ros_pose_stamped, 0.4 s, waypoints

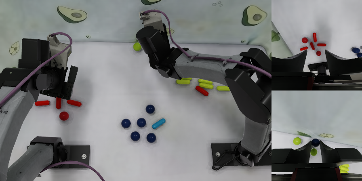R 410 -32 63, 87 0 -49, 13 -96 24, 33. L 208 293 103, 40 -8 -91, -26 -97 -3, 70. Camera -52 54 819, 33 -1 -94, -1 -100 0
right_pose: {position: {x: 0.4101, y: -0.0320, z: 0.0627}, orientation: {x: 0.854, y: 0.117, z: 0.501, w: 0.070}}
right_gripper: {position: 0.0326}
left_pose: {position: {x: 0.2080, y: 0.2934, z: 0.1025}, orientation: {x: 0.969, y: -0.130, z: 0.209, w: 0.013}}
left_gripper: {position: 0.0704}

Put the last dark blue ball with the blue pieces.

right_pose: {position: {x: 0.3009, y: 0.0196, z: 0.1127}, orientation: {x: 0.885, y: 0.229, z: 0.402, w: -0.054}}
right_gripper: {position: 0.0000}
left_pose: {position: {x: 0.2079, y: 0.2894, z: 0.1045}, orientation: {x: 0.968, y: -0.128, z: 0.215, w: 0.024}}
left_gripper: {position: 0.0709}
